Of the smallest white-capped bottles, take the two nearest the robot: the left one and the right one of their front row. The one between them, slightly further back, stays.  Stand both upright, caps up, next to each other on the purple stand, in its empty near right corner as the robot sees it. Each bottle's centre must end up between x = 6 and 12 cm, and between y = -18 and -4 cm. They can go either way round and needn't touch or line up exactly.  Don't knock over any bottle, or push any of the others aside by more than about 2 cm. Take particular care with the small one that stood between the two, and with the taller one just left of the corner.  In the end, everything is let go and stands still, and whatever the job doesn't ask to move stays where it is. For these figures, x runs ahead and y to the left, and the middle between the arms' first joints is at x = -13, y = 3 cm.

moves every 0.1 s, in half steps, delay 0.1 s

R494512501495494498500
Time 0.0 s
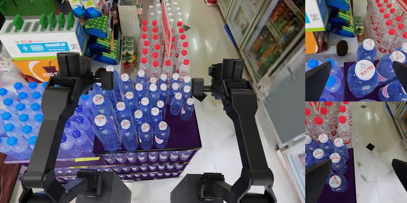C558 R561641362503566575600497498087 L447631365503558581600498497087

R476542499477478492500
R457574497460458489500
R444592487450444489500
R443590479449442492500
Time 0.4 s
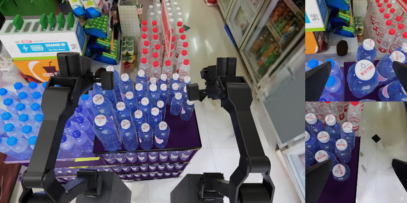C558 R555651361493579561598494519087 L447631365503558581600498497087

R452572475457448497500
R468544481474466500500
R486518493489486500500
R497502499
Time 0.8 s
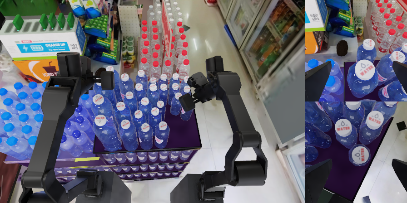C558 R547663357479591535587501549087 L447631365503558581600498497087

hold
hold
hold
R498510505500500500479
R496522506500500500479
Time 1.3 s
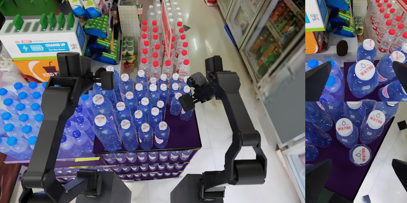C558 R547663357479592534587501549079 L447631365503558581600498497087

R495528509500500500493
R495528509500500500496
R497526508500500500485
R497524508
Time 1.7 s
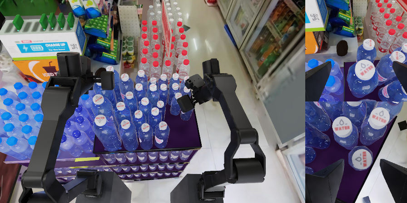C558 R546668358479592534587501549052 L447631365503558581600498497087

R497520508500502500493
R497518508500502500494
R498512505
R498504501500500500471
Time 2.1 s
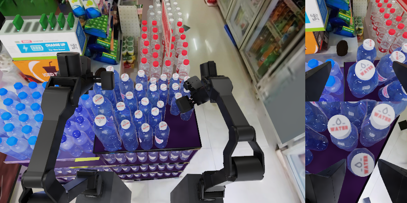C558 R545672360480592535587501549046 L447631365503558581600498497087

R499502498500500500470
R500502500500500500484
R500500500500500500491
R502500499500500500491
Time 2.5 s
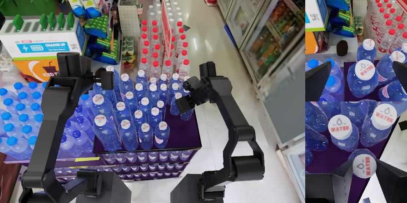C558 R545672360479592535587501549026 L447631365503558581600498497087

R500500500500500500491
R501490497
R502480495
R501468482
R502460469
R501470478
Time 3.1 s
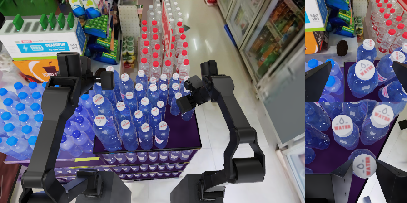C558 R545669357480592534587501549026 L447631365503558581600498497087

R499488492
hold
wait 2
R501500493500496500490
R504502474499486498490
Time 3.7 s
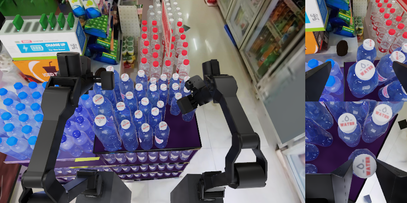C558 R545666355480592534587501549026 L447631365503558581600498497087

R507506449497474499490
R507510430497464499490
R507512419497460499490
R501514417500460500490
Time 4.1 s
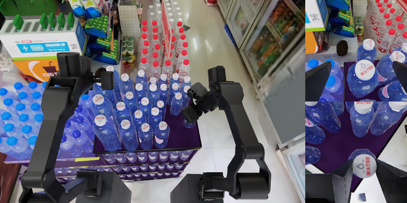C558 R547667345474592529577502564026 L447631365503558581600498497087

R500512424501464502490
R498512440502470504490
R497506462503480503490
R496504485501492502490
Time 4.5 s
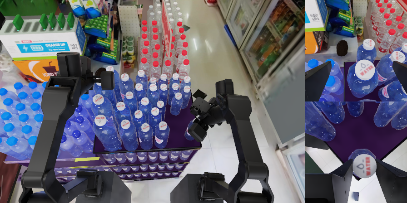C558 R547669331466591523560502580026 L447631365503558581600498497087

R498500496
hold
hold
hold
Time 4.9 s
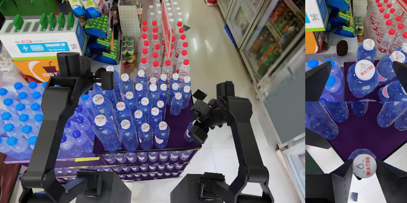C558 R547669330465591522558502581026 L447631365503558581600498497087

R499510498
R500520500
R500520500
R500512500
R500506500500500500528
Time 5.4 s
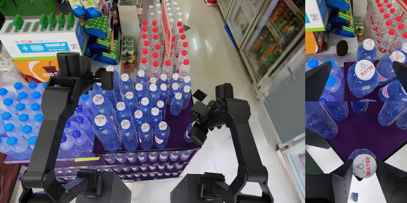C558 R547672330465591522558503581026 L447631365503558581600498497087

R500502500500500500528
R499500498500500500520
hold
hold
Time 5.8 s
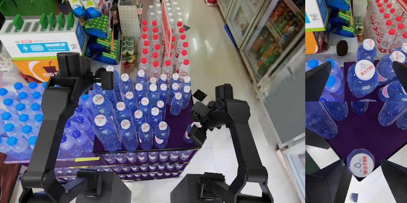C558 R547672330465591523558502581053 L447631365503558581600498497087

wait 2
R500480500
R500460500
R486442513
R470436522
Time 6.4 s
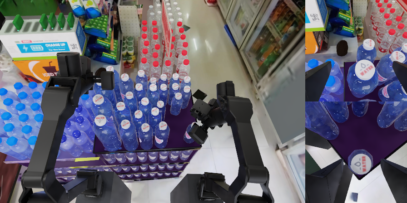C558 R546667330465591522558502581053 L447631365503558581600498497087

R478460516
R493488505
hold
hold
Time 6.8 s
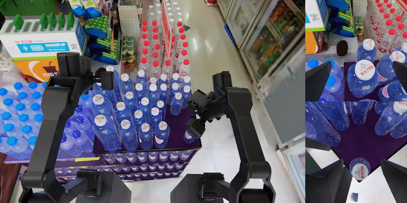C558 R543660333465591523559502581053 L447631365503558581600498497087

hold
R495498509500496500500
R480494528500484500500
R458490549500470500500
R435492567500460500500
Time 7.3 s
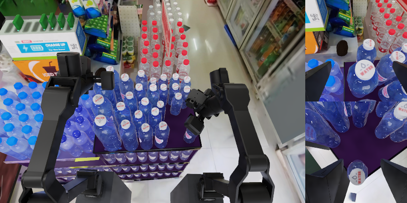C558 R540660337464591520553503585053 L447631365503558581600498497087

R419498574500454500500
R409508572500452500500
R409516563501456502500
R420518547501464502500
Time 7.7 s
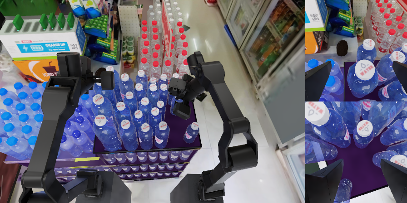C558 R524661351459591507524503597053 L447631365503558581600498497087

R449514528500478500500
R479504511502490499500
R496500502
hold
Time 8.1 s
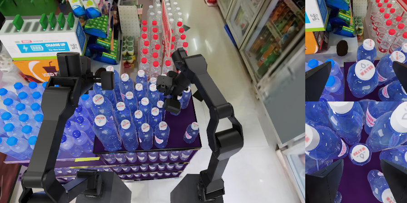C558 R515664356459591501510503599053 L447631365503558581600498497087

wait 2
R494510501
R487520501
R487524499
R488524498
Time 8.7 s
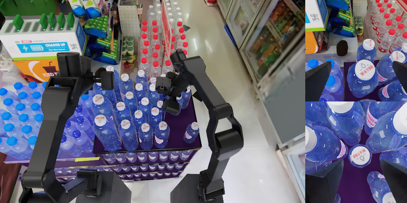C558 R514666356458591502510503600053 L447631365503558581600498497087

R489524500
R490522502
R490520502498500501493
R492518501500500500493
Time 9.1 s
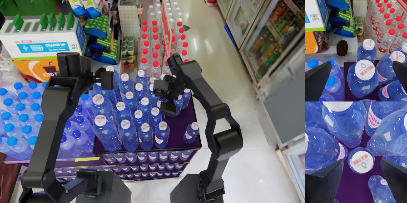C558 R512671356459591502510503600049 L447631365503558581600498497087

R496512500
R500506500500500500470
R500500500498500501469
R500500500500500500486
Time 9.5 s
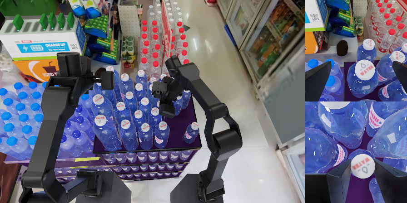C558 R511673356458591501510503600028 L447631365503558581600498497087

R500500500500500500491
R500500500500500500491
R500500500500500500491
R502490499
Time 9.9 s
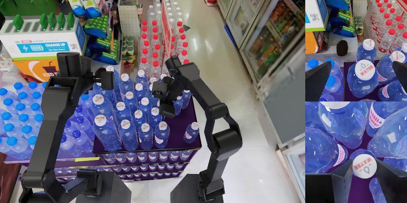C558 R511673356458591501510503599026 L447631365503558581600498497087

R506480498
R518466492
R529458486
R519472489
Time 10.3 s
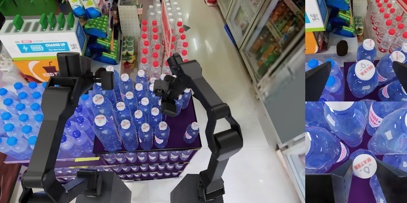C558 R513668355459591501510504599026 L447631365503558581600498497087

R506488498
hold
hold
hold
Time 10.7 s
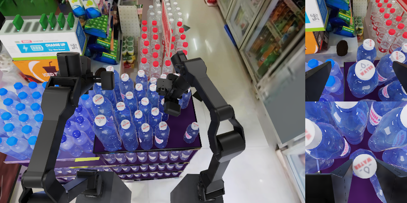C558 R515666354459591501510503599026 L447631365503558581600498497087

hold
R507498491
R528498464500504500490
R551502432500508500490
R564510410500510500490
R561518404500510500490
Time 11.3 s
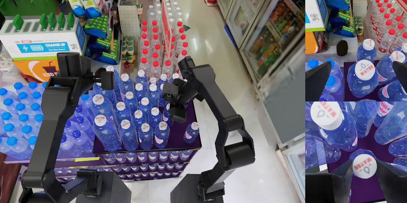C558 R522666345459591503514503599026 L447631365503558581600498497087

R549522416500508500490
R530520444500506500490
R513510475
R502502495
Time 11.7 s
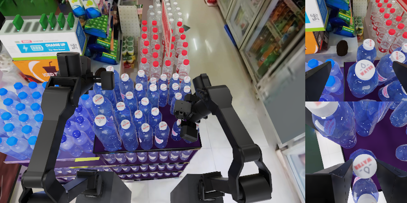C558 R531669330459591505519503598026 L447631365503558581600498497087

hold
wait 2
R500510500
R500520500
R502520499
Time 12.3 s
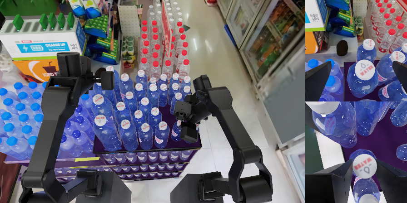C558 R531670330459591505519503598026 L447631365503558581600498497087

R500512500
R500504500500500500525
R500502500500500500525
R500500500500500500518
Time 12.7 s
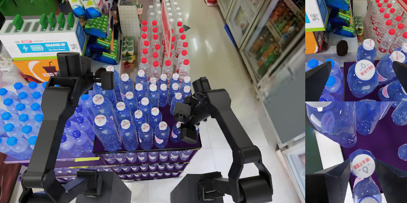C558 R531672330458591505519503598042 L447631365503558581600498497087

hold
hold
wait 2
R510480498
R518458497
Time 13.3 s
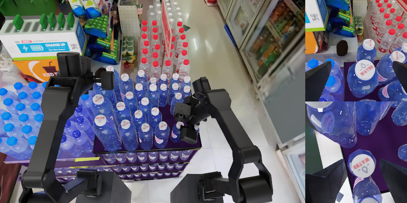C558 R531671330458591506519503598050 L447631365503558581600498497087

R541436493
R560426487
R544454490
R514484496
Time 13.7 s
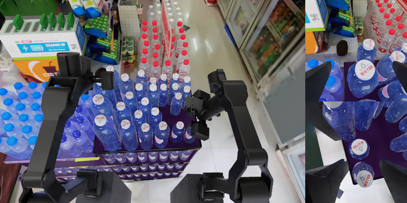C558 R539659329458591506519502598050 L447631365503558581600498497087

hold
hold
hold
hold
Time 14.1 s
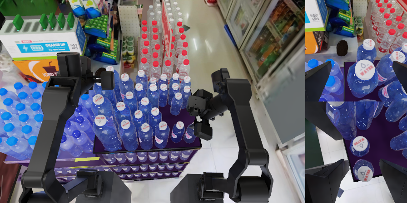C558 R540658329458591506519502598050 L447631365503558581600498497087

hold
hold
hold
hold
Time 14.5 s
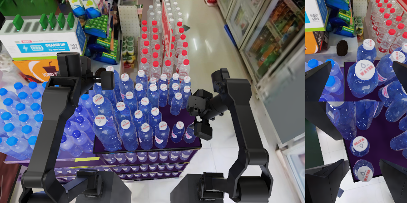C558 R540658329458591506519503598050 L447631365503558581600498497087

hold
hold
hold
hold
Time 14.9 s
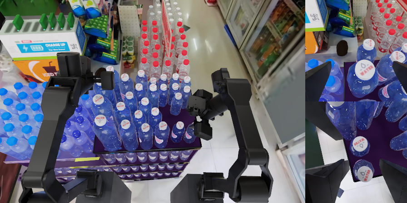C558 R540658329458591506519503598050 L447631365503558581600498497087

hold
hold
hold
hold
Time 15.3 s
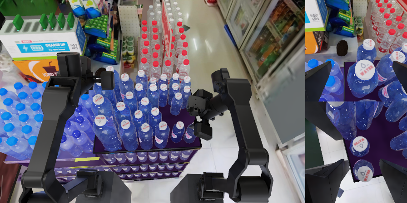C558 R540658329458591506519503598050 L447631365503558581600498497087

done
